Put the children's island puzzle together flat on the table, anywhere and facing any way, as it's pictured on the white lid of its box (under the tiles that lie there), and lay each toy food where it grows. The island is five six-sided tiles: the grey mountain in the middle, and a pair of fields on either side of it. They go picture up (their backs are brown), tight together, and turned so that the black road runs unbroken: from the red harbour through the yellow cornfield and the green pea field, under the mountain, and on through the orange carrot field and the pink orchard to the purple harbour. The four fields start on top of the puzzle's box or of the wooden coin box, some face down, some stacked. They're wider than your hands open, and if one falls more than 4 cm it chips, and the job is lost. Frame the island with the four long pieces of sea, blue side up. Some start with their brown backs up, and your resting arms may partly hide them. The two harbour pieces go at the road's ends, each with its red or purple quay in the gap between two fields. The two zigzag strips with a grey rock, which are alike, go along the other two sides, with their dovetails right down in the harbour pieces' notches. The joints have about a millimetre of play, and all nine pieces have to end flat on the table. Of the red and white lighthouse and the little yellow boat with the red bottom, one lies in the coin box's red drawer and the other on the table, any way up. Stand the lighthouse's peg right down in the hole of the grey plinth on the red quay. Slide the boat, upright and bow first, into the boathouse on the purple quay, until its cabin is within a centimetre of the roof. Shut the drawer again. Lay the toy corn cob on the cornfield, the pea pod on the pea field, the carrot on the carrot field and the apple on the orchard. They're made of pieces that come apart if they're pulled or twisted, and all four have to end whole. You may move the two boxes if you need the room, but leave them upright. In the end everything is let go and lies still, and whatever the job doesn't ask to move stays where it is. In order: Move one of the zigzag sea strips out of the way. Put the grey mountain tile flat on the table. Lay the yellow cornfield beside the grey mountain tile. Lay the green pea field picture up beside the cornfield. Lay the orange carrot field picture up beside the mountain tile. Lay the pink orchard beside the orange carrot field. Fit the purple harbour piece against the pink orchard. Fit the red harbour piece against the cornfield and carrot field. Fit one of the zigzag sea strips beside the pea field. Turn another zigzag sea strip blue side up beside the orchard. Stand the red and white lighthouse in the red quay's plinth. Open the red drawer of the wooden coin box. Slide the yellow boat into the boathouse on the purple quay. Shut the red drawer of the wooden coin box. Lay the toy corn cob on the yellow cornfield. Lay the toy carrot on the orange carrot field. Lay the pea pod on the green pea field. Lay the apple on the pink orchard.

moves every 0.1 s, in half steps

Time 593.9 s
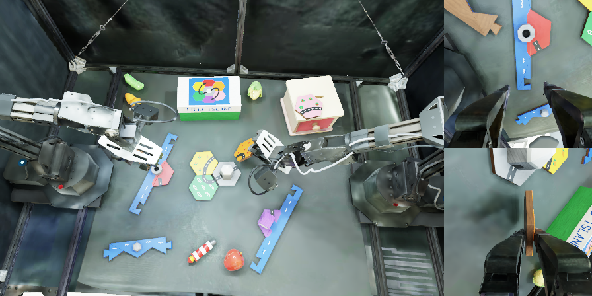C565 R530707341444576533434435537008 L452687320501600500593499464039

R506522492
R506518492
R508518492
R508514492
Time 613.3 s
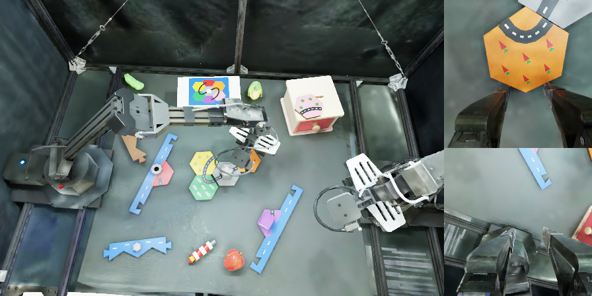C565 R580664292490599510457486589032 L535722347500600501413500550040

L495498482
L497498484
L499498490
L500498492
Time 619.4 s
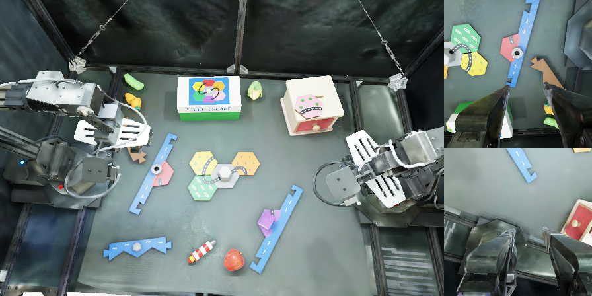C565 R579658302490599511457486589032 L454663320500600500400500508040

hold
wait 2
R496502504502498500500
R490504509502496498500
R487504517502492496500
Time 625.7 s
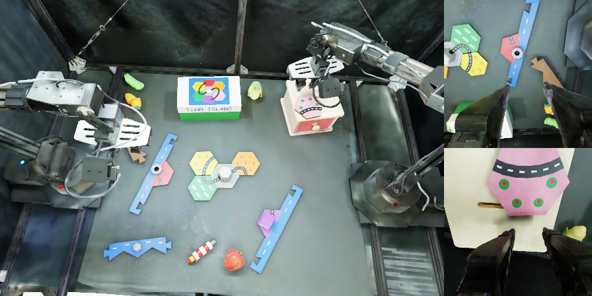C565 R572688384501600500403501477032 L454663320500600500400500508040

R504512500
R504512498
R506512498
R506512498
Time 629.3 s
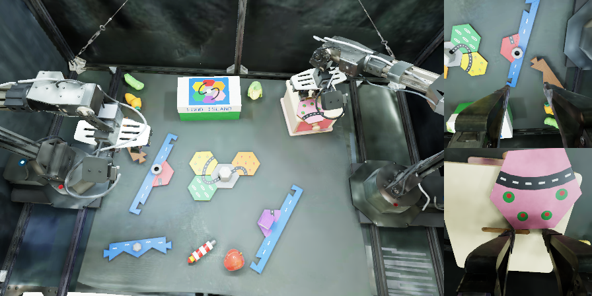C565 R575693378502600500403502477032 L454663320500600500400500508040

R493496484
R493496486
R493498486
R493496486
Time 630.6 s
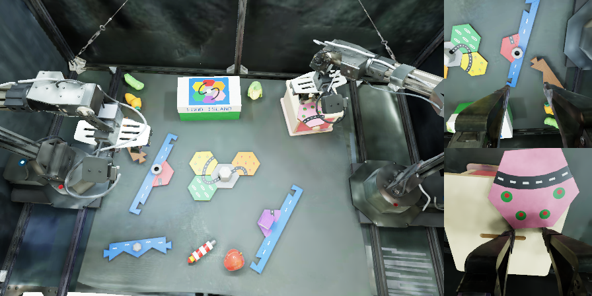C565 R574693375501600501403501476032 L454663320500600500400500508040

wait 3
R498500504
R498498508
R497498510
R497498514
R499494512
R501488510
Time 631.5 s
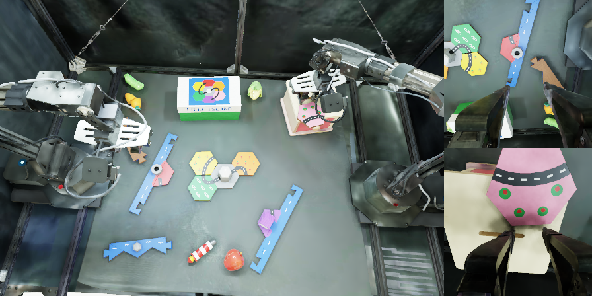C565 R574692376501600501403501476032 L454663320500600500400500508040

R500486508
R500482508
R500470508504504500500
R500460508506510500500
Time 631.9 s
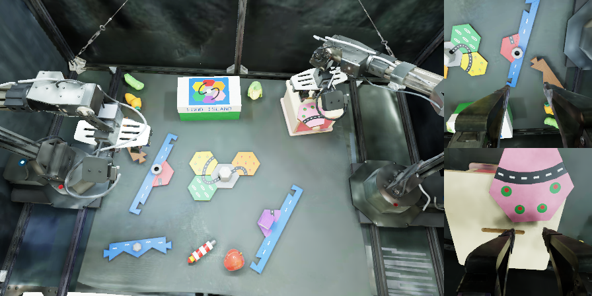C565 R574689376502600500402502478032 L454663320500600500400500508040

R500458508512522497500
R498460506516530495500
R498460502520534493500
R500458500522534493500
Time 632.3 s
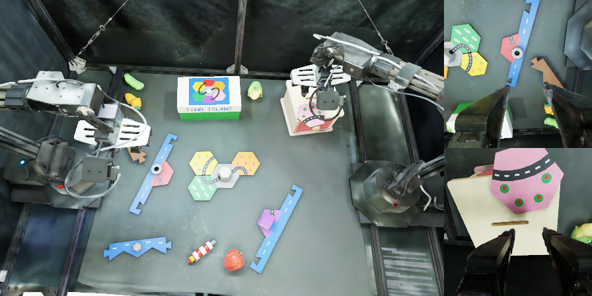C565 R575684376507599508400507499032 L454663320500600500400500508040

R502466494522534493500
R503476490522534495500
R503482486524534495500
R507490482522534495500
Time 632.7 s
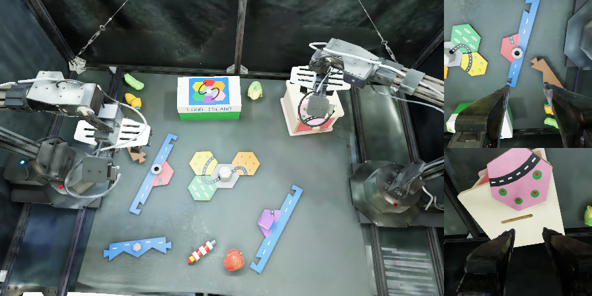C565 R575680373514597519403509524032 L454663320500600500400500508040

R509494480524532495500
R511496479524532495500
R509496480526530497500
R509498480526530499500
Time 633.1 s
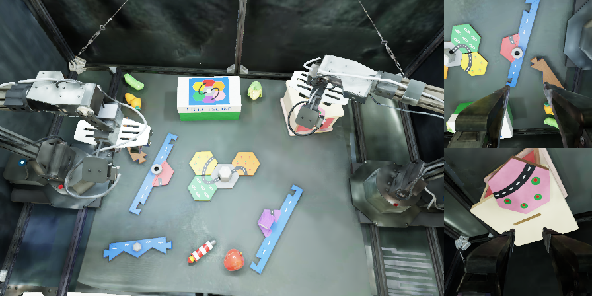C565 R576679369521594529411506546032 L454663320500600500400500508040

R509498480528528501500
R509498481530528500500
R509498481530526502500
R507498480530524506500
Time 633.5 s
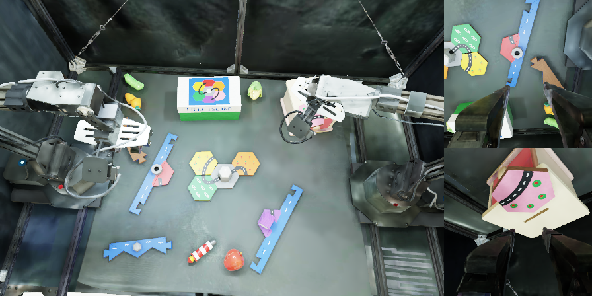C565 R577679365526588540422494562032 L454663320500600500400500508040

R507498482532522508505
R507498482534522508505
R507498482535520510500
R507498480535518514500
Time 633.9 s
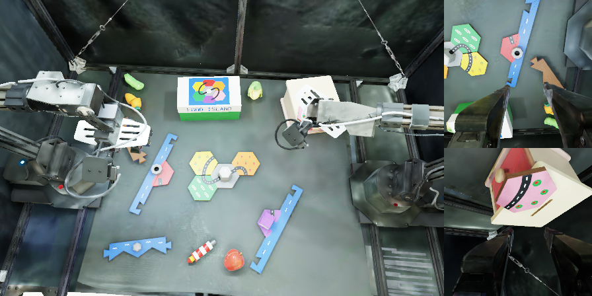C565 R579678361527580554434475571036 L454663320500600500400500508040

R507498482535514516500
R507500482535512516500
R505502482535510518500
R505502482535508522500
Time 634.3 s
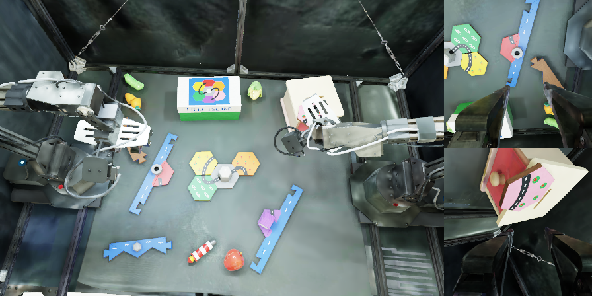C565 R580679357523570567446452569036 L454663320500600500400500508040

R503502482533504524500
R503502482533502524500
R501506482533498526500
R503508482533496526500
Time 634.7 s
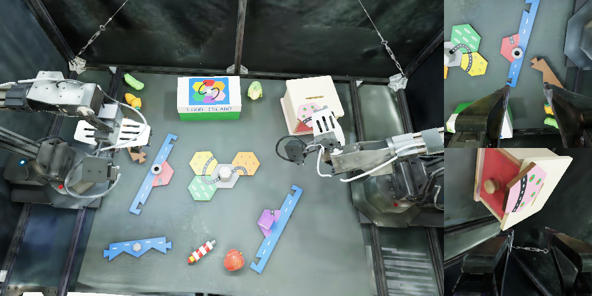C565 R581680353514559579458431559036 L454663320500600500400500508040

R501510484531492526500
R501512486531492526500
R499516490531490524500
R498518494529490520500
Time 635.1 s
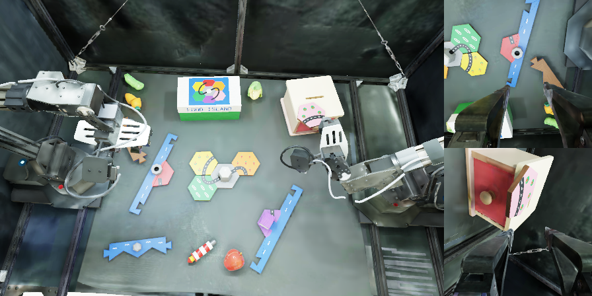C565 R581682350501546589472415544036 L454663320500600500400500508040

R498516498523490515500
R498516500521490511500
R498516500521492511505
R496516500521492511505
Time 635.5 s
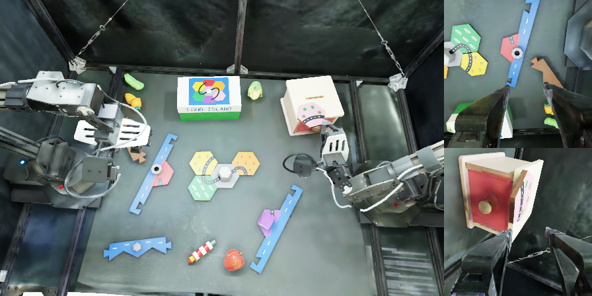C565 R581684350494535593480408533039 L454663320500600500400500508040

R496514500517492509500
R498514500514490507500
R498512502514490507500
R498510502514490505500
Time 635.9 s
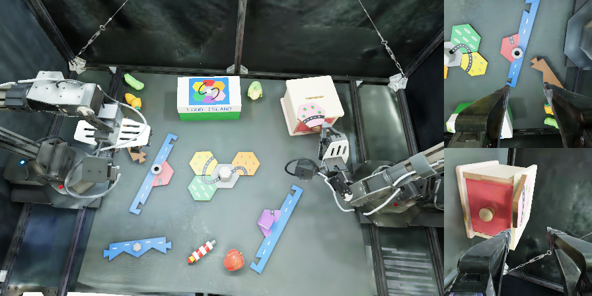C565 R581686349487528595486404526040 L454663320500600500400500508040

R498510502512492505500
R498510502512492503500
R498510502510494503500
R500506502508496502500
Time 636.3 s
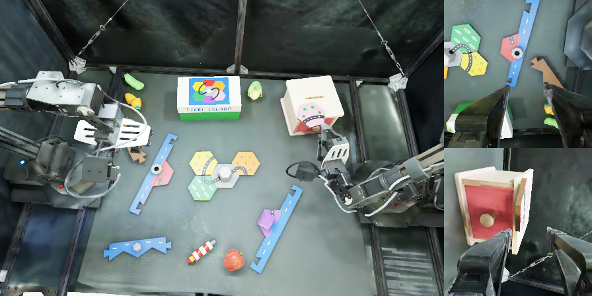C565 R581688349483523596490403521040 L454663320500600500400500508040

R500508502508494502500
R500508502508492502500
R500510500510490503500
R500510500510490503500
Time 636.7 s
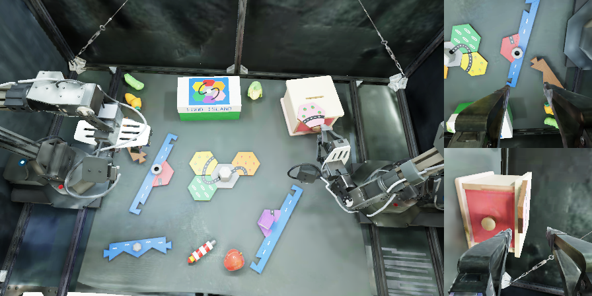C565 R580689349479519596494402518040 L454663320500600500400500508040

R500508502508492504500
R502508502508492504500
R502510502508492504500
R500508502508492502500
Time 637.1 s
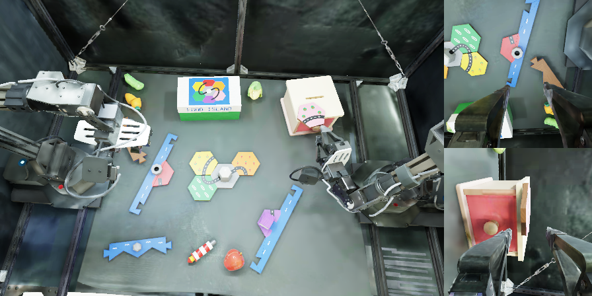C565 R580690349474515595498401515040 L454663320500600500400500508040

R500506502506494500500
R502502502506496498500
R504502502504498496500
R504502502504498496500
